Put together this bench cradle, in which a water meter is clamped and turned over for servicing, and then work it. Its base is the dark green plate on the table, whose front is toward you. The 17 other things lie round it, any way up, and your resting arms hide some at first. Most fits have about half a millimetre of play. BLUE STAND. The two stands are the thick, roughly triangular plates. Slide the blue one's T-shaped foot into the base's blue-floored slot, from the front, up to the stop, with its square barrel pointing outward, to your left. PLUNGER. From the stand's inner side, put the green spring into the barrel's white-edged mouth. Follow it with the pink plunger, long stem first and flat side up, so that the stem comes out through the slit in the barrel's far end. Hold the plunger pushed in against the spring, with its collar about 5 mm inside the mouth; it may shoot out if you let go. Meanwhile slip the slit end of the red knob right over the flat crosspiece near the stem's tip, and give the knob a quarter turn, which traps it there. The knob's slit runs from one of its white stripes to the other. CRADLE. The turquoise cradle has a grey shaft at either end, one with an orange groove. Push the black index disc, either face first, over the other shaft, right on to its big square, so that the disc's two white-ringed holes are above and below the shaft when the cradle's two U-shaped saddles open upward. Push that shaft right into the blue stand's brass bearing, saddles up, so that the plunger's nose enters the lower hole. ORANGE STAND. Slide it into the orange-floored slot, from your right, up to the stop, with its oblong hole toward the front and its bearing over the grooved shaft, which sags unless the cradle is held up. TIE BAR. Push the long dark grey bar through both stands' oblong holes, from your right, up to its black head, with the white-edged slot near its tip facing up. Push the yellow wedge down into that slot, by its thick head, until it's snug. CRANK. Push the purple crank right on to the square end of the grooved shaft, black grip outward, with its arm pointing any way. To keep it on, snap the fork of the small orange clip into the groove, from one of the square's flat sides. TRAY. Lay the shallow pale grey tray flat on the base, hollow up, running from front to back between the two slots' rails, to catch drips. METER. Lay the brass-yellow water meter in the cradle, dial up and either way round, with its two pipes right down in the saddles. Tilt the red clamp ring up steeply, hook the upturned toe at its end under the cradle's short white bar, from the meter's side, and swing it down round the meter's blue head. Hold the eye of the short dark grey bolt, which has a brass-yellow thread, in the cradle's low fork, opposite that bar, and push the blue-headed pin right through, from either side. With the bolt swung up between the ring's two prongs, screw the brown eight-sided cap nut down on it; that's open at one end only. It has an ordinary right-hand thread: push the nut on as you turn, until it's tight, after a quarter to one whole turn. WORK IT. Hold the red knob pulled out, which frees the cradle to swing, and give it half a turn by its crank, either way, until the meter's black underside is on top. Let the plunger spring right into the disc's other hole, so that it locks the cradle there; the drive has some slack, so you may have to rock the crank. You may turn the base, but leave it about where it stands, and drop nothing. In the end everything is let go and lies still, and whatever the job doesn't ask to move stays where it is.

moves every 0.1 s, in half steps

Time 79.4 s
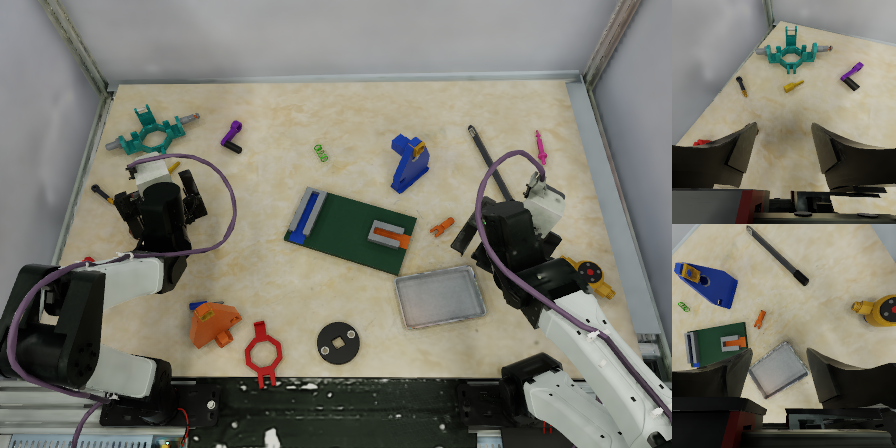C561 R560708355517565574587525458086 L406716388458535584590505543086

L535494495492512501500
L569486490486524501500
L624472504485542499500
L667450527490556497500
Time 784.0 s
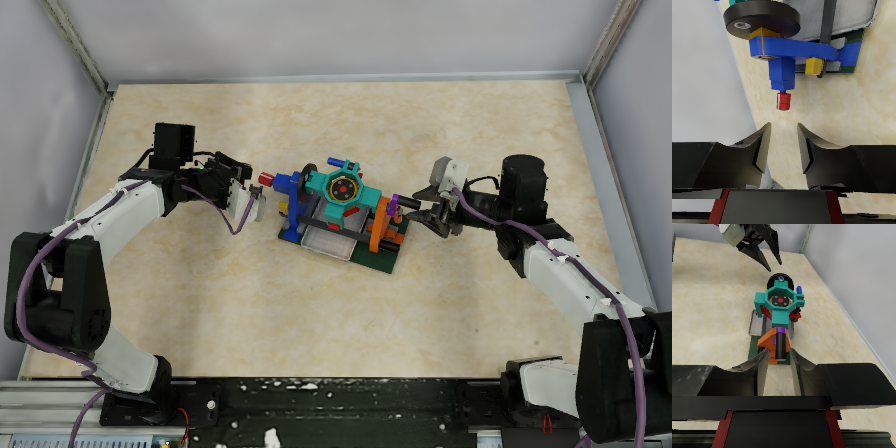C561 R524695368411524538533475591032 L451710393564564543476570432041

R504490511
R505488513
R506484515
R506480517506498500500
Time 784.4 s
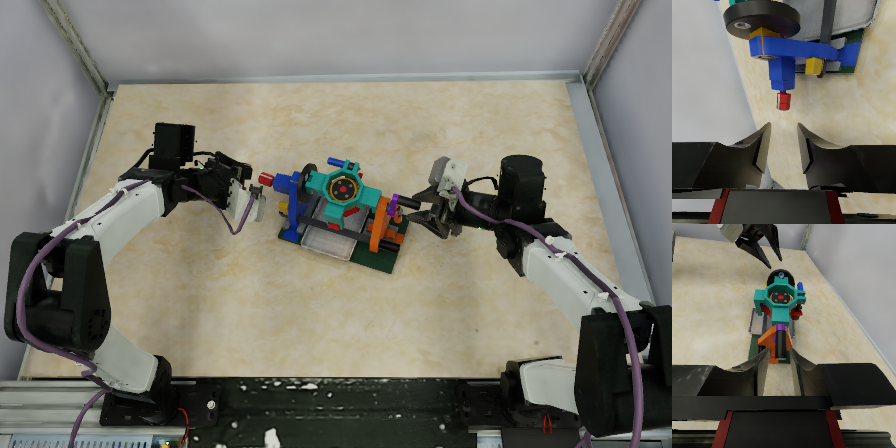C561 R524697368411525538533477592032 L451710393564564543476570432041

R507476519507498502500
R507474519509498501500
R505472519509498501500
R505470518509496501500
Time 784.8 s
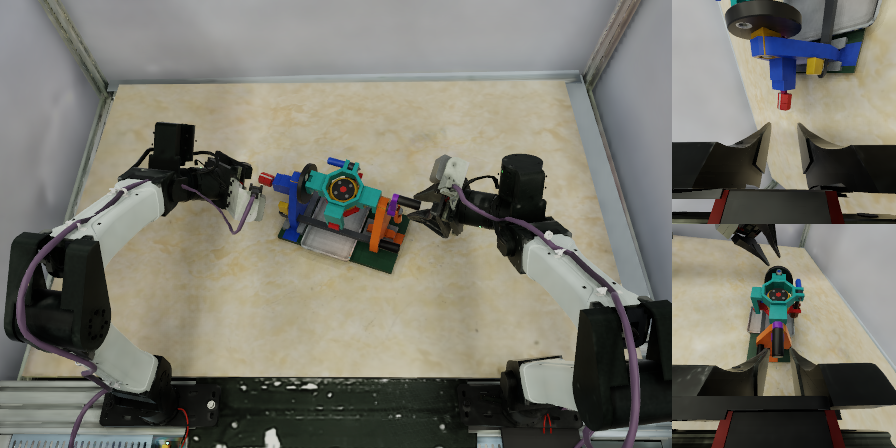C561 R525698370411526539534478592032 L451710394564564543476570433041

R505470519511496500500
R505470519509496501500
R505474518509496501500
R503474514507496502500
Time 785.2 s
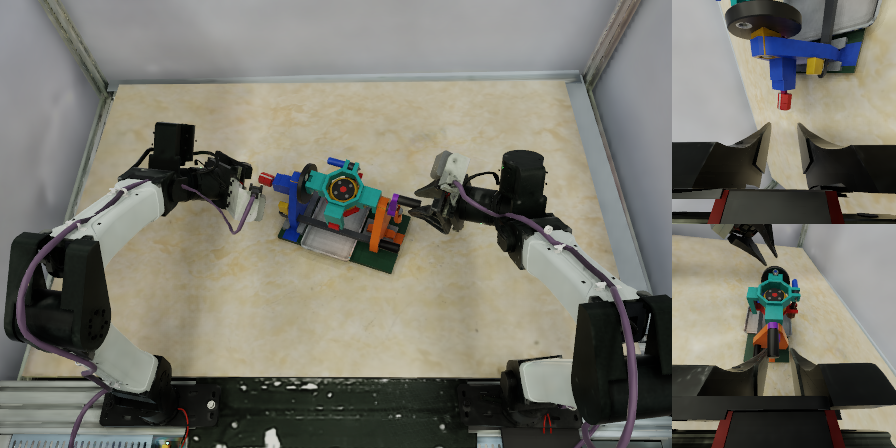C561 R526697371412526539534478591032 L451710394564564543476570433041

R502474510509496501500
R502470510509496501500
R502470510509496501500
R502470510509496501500
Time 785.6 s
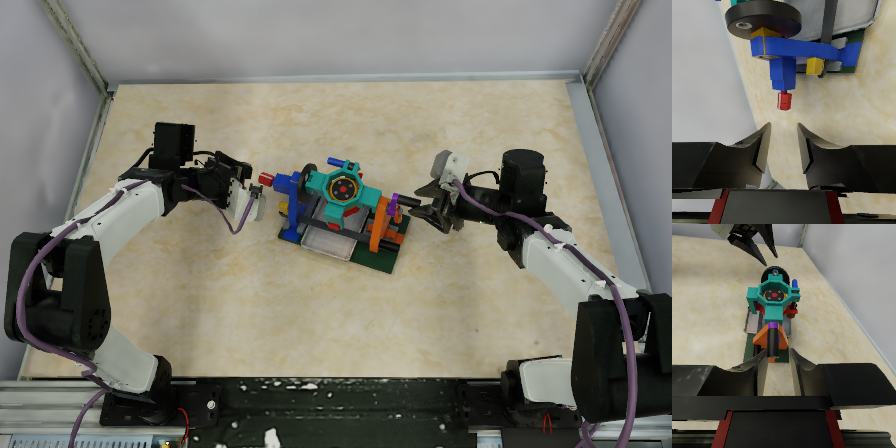C561 R526697371411526539534478592033 L451710394564564543476570433041

R503474507509496501500
R503482507507498502500
R505490507
R502492506
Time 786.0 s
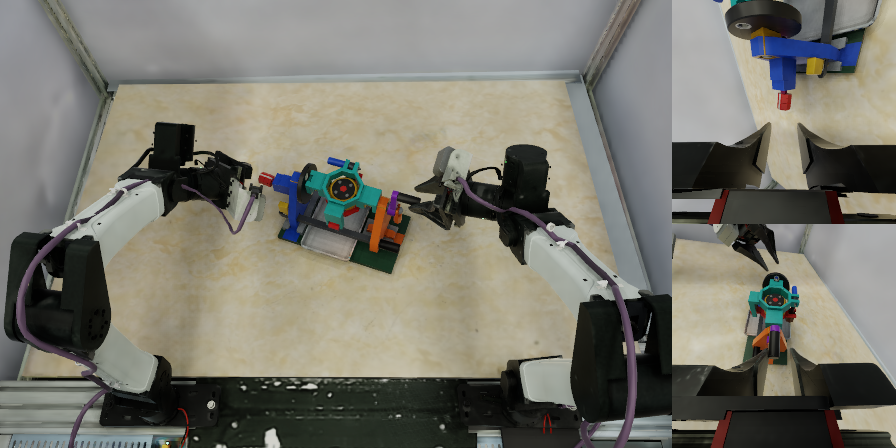C561 R526695372410524537532476592033 L451710394564564543476570433041

R502494506
R502496506
R502496506
R502496506
R502496506
R502496506
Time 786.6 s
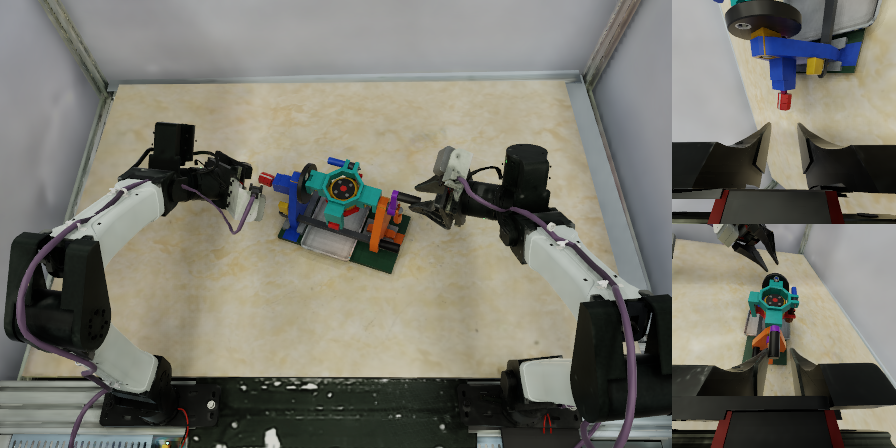C561 R526694372410524537532476592033 L451710394564564543476570433041

R501498504
R501498504
R499506496
R498506494
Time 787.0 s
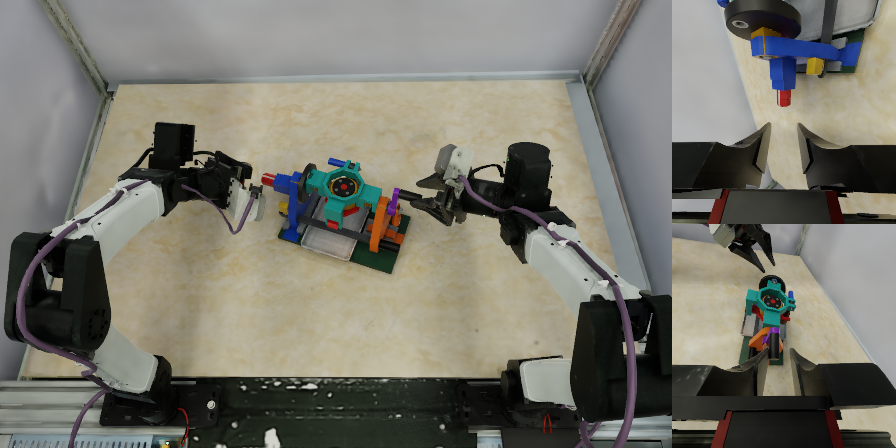C561 R526693373411523539533474591033 L451710394564564543476570433041

R498506494
R498506494
R498506494
R499506496
R500506496
R500506496
R500506496
R499506496
R500506496
R500506496
R504506481497496499512
R504504466497494499512
R521502453496492500513
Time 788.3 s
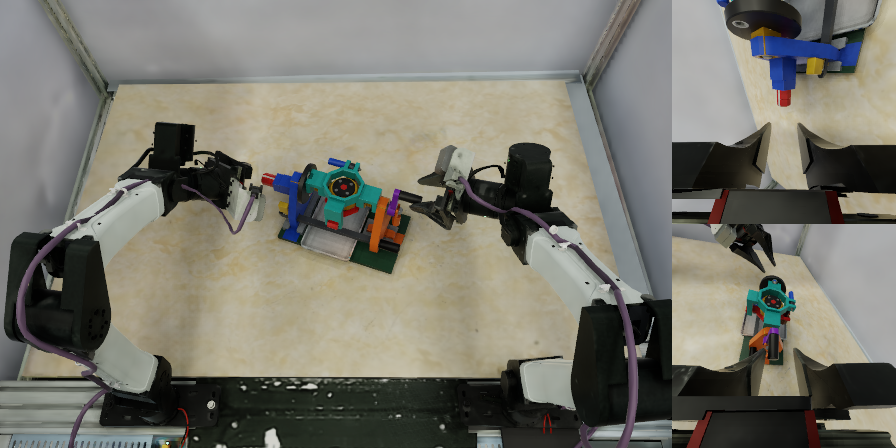C561 R527692372411523539532472590045 L451710394564564543476570433041

R532502449494490500505
R537506451492490501500
R518512457490488502500
R510506464491488504500
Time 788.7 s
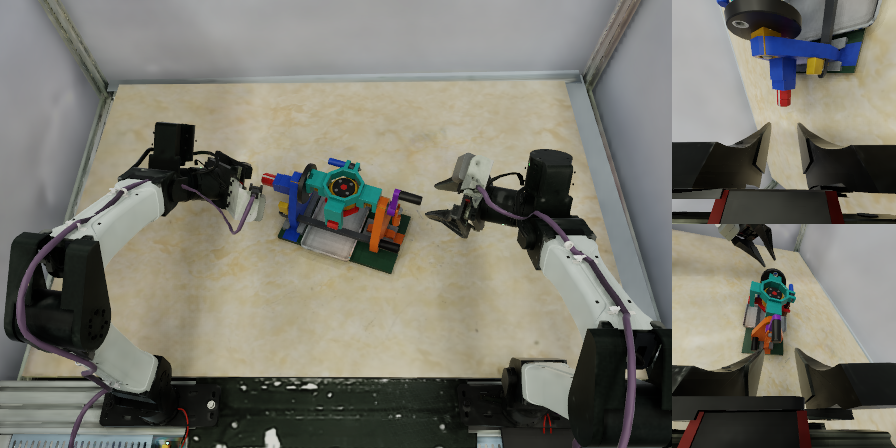C561 R533692368412525540533472590048 L451710394564564543476570433041

R507498474494490507500
R512492480496492506500
R511486485498494507500
R509482484498494507500
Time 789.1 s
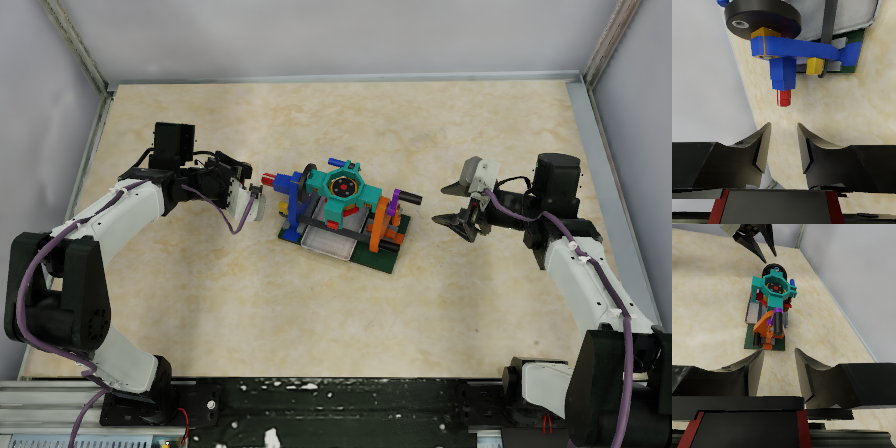C561 R536693367412526541534473590048 L451710394564564543476570433041

R508478486500494506500
R508476488500494506500
R505478490500494506500
R498478490500492506500
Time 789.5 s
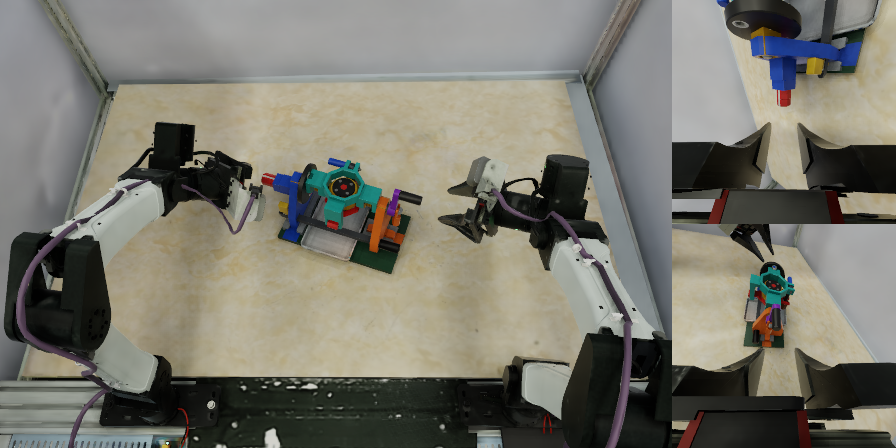C561 R538693367413526542536473590048 L451710394564564543476570433041

R494480490500492506500
R490480491500490506500
R491478493500490506500
R491480493500490506500
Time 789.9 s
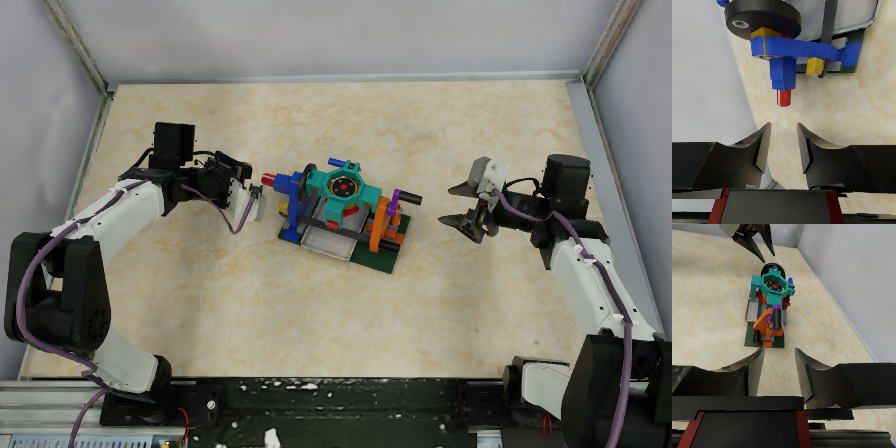C561 R538691366412525541534473590048 L451710394564564543476570433041

R493482494500492506500
R495494493500496504500
R498502494
hold
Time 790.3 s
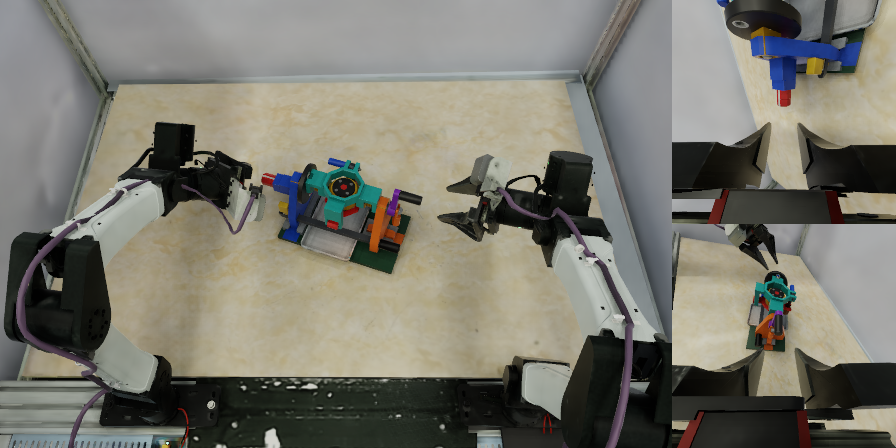C561 R537689366411523539532473591048 L451710394564564543476570433041

R500504500
R500504500
R500504500
R500504500
R500504500
R500504500
R500504500
R500504500
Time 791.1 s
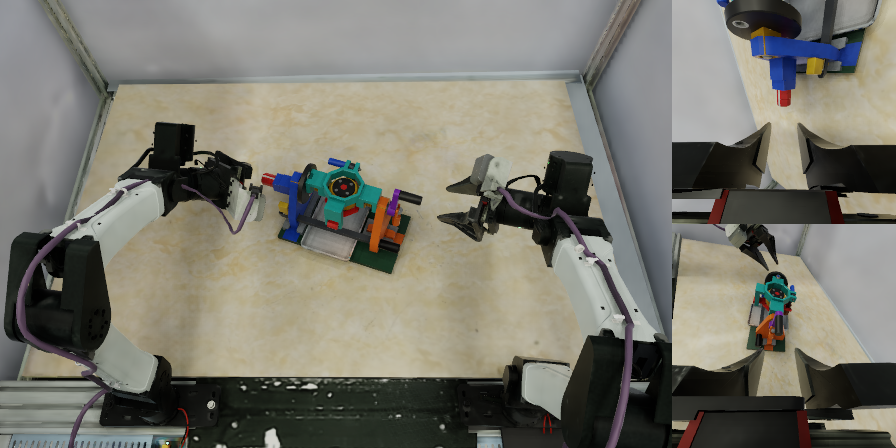C561 R537689366411522539533473591048 L451710394564564543476570433041

R500504500
R502504499
R502504499
hold
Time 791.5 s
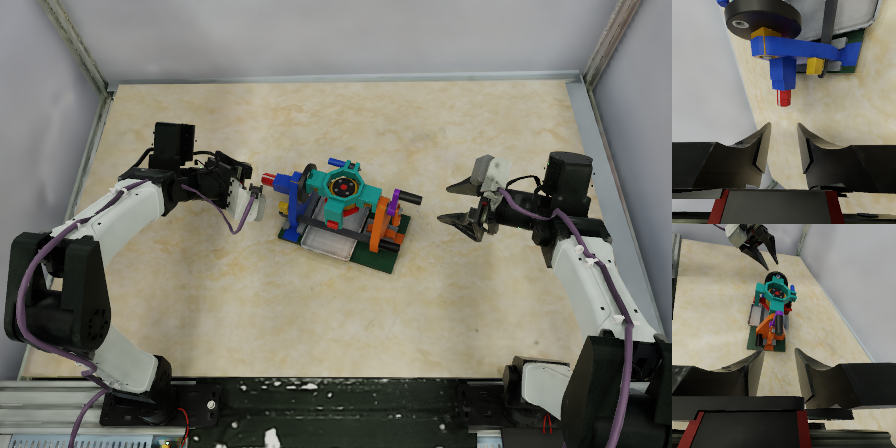C561 R537690366411522539533473591048 L451710394564564543476570433041

hold
hold
hold
hold
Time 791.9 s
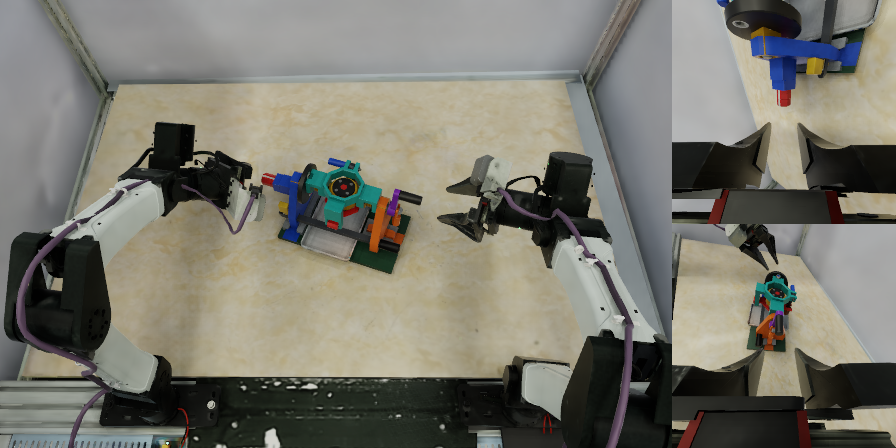C561 R537690366411522539533473591048 L451710394564564543476570433041

hold
hold
hold
hold
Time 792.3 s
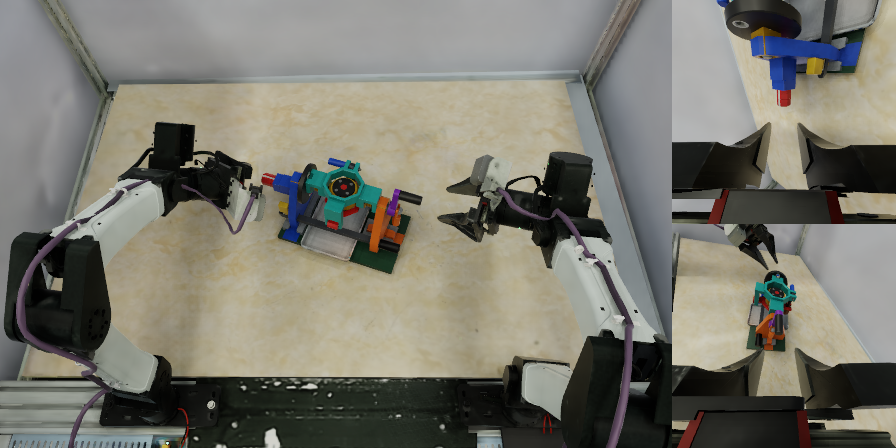C561 R537690366411523539533473591048 L451710394564564543476570433041

hold
hold
hold
hold
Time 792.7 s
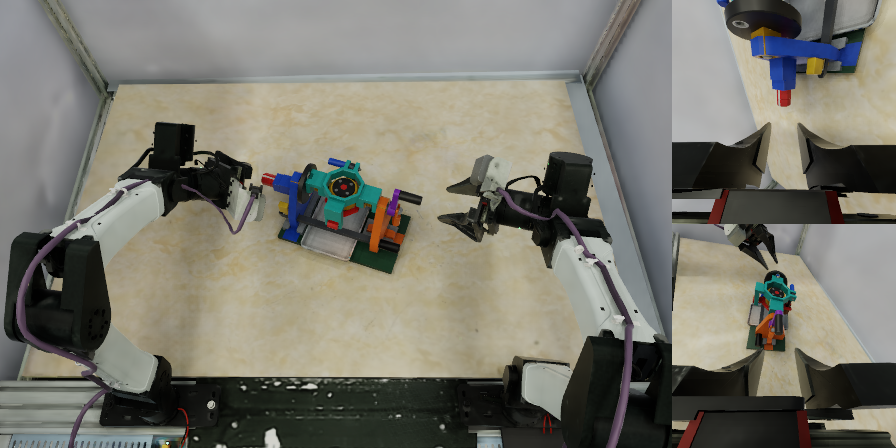C561 R537690366411523539533473591048 L451710394564564543476570433041

done
